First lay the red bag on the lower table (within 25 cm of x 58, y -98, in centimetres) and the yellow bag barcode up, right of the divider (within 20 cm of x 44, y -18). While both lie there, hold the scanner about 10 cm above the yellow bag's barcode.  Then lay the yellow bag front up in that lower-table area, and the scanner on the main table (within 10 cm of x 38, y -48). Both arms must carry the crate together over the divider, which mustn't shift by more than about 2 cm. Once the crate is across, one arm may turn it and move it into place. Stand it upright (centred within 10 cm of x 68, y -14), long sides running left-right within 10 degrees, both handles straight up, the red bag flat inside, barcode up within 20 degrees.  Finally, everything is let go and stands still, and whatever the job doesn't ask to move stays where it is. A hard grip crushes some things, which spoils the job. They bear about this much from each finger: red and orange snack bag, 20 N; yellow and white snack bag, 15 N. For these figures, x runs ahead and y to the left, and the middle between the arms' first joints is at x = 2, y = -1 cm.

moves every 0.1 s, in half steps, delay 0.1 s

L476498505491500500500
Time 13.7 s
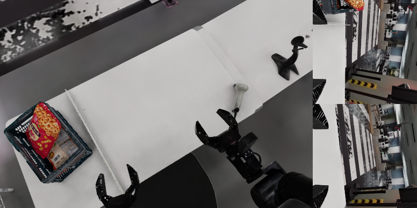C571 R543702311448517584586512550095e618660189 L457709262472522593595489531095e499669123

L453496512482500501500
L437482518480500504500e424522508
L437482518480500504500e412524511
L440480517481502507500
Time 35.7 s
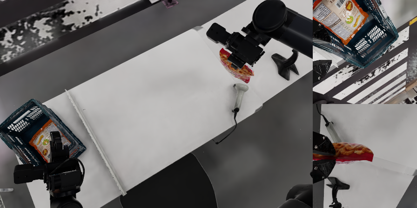C571 R579687356530590532559456567007e614612301 L396710288451561562520438576032e431670162

R543506530512484492500 L485498500504470476494e531532534
R543508532512482492500 L486498498507470475500
R545508531515480491500 L484496497507472475500
R543506530515482491500 L486498498504472476500
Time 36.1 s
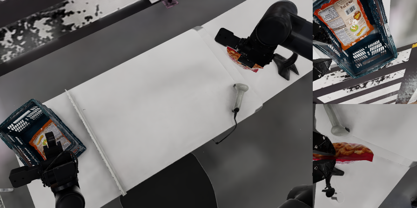C571 R589689364531585543548447570007e620613297 L393711287450568553491435575026e437676168

R542512528512482492500 L483496499506470476495
R542514530512482492500 L487498501506470476500
R543520521513482490500 L486500496504470476495
R544524520513482490500 L486498496506472476500
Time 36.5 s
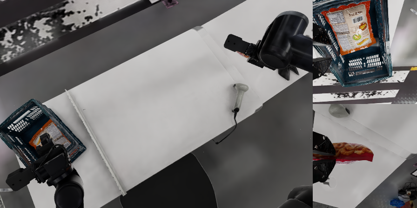C571 R599691371529576557533436569007e629615290 L391712285454577544460438567022e441679177

R543530517510486493500 L488500492503474475500
R544532515509490495500 L492504490496478474500
R545532516510490498500 L491500491486488476500
R546534514510490498500 L492502490476496476500
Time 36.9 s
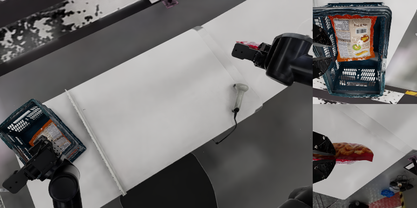C571 R607696375527571565525430567007e635616284 L389713283461584537440446559020e443680184

R547538512509492495500 L490500487473498477500
R545540512509492495500 L493502486473498477500
R549540513510492498500 L482502472466498483500e401380526
R551542514510492498500 L492504479470500480500
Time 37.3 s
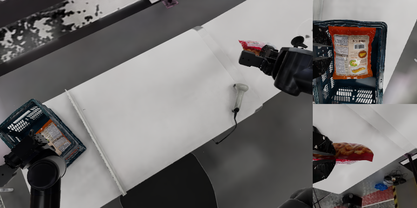C571 R615704379521565573518424563007e640617279 L390716279482597516429476566020e425663191

R551540514511492496500 L487500479471500481500
R549540513511492496500 L490502478470500478500
R552540512509492495500 L485498485480500487493
R552540512509492495500 L484496493489500495493
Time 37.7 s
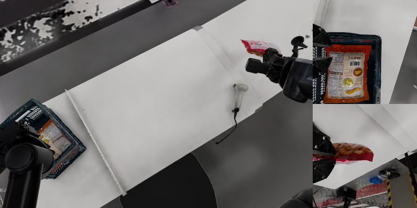C571 R623712381517560578514420558007e641618276 L391718275498600497427501569020e417647199

R546538514511492496500 L497500497495500498489
R546540514511492496500 L497498501497500501492
R544536513509492495500 L499498502500500500495e494482504
R541530512507494494500 Le493480501
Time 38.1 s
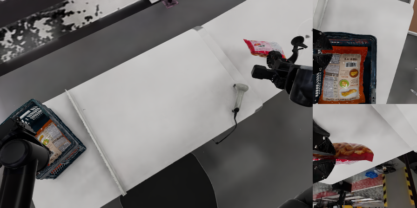C571 R631720384513554583510416553007e640620278 L389717274501600492427506568007e417643202

R533524510506494496500 L493496501
R517514506505496498500 L499500502
R518510504
R513510506503498497500
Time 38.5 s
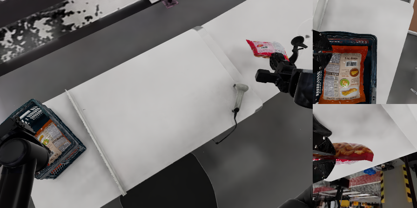C571 R638725386511551586506414550007e637623281 L389717274501600492427506568003e416641202

R515508507505496498500
R513508506
R515508507503498497500
R510508507
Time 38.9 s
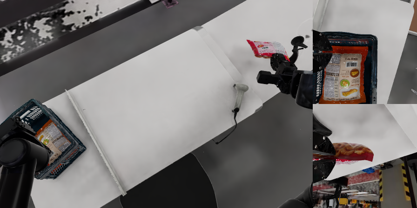C571 R640727387510549587505413548007e636625282 L389717274501600492427506569003e416641202

R511508505503498499500
R509504504 Le497490501
R505500502 Le497490501
hold
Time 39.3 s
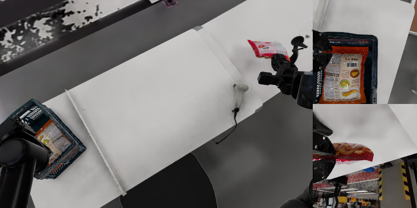C571 R642729387509548587504412548007e634626283 L389718274501600493427506568003e416640202

R498498504
R498498504 L504502500
R499496502 L504502500
R501498503
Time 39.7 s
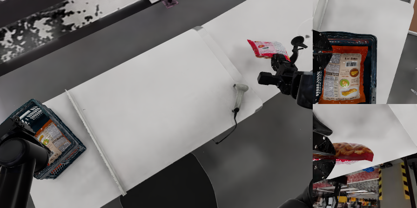C571 R642729387509548587504412547006e634626284 L389717274501600493427506568003e416640202

hold
hold
hold
hold
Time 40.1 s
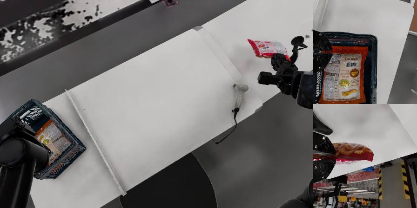C571 R642729387509547588504412547006e634627284 L389717274501600492427506568003e416640202

hold
R500522500496498500500 L500522500
R500546500491500500500 L500544500
R503556497489500500500 L503558497
R503556497489500500500 L502558496
R507554494492500499500 L502554495
